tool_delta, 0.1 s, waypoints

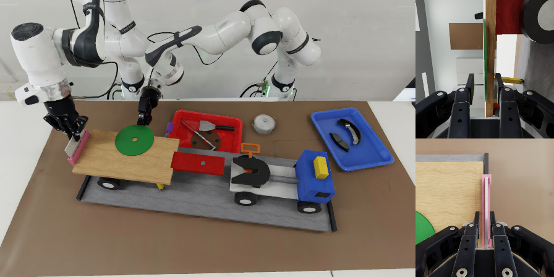R -423 655 469, -2 98 -20, -99 0 11, 16. L -232 723 580, -9 3 -100, 0 100 3, 30. Camera 907, 3 81 58, 100 -3 0

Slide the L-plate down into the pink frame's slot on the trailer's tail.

R499501498500501500524 L506500509503502501501
